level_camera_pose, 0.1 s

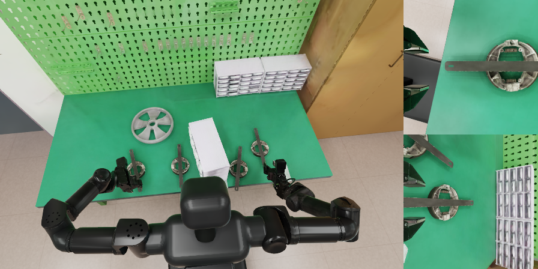R 371 1250 556, -8 50 86, 100 0 9, 45. L -388 1254 415, 8 99 6, 93 -10 34, 46. Camera 1371, -2 85 52, 100 2 0
R593812389492550586600500509045 L403813354508599506593490534046

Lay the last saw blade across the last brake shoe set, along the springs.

R593812389492550586600500509046 L403812354509599507593489534047
